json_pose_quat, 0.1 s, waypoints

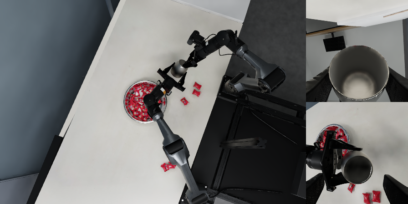R 264 -295 232, 47 38 -80, -16 -85 -50, 88. L 297 -256 149, -24 -96 -15, 95 -26 17, 69. Camera 282 164 1463, 6 -16 -98, -93 -35 0
{"right": {"position": [0.264, -0.295, 0.232], "rotation": [0.233, -0.938, 0.137, -0.217], "gripper": 0.088}, "left": {"position": [0.297, -0.256, 0.149], "rotation": [0.443, 0.636, 0.414, -0.476], "gripper": 0.069}}

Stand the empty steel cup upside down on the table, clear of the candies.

{"right": {"position": [0.276, -0.288, 0.203], "rotation": [0.235, -0.939, 0.136, -0.212]}, "left": {"rotation": [0.445, 0.635, 0.414, -0.477], "gripper": 0.059}}
